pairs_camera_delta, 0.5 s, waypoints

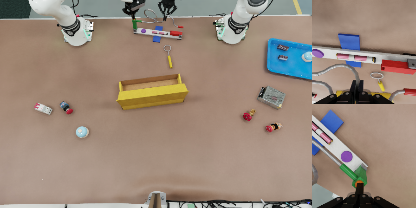R -147 -560 1188, -3 35 93, -82 53 -23, 1. L 57 -554 1204, -20 86 46, 98 19 7, 8. Camera 1044, -1 -35 -94

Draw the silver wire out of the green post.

R: position x=+2 y=+5 z=+8 rotation rx=-0.2 ry=-0.3 rz=-0.5 grip=-1 | L: position x=+28 y=+0 z=-4 rotation rx=+0.9 ry=-0.5 rz=-0.3 grip=-8
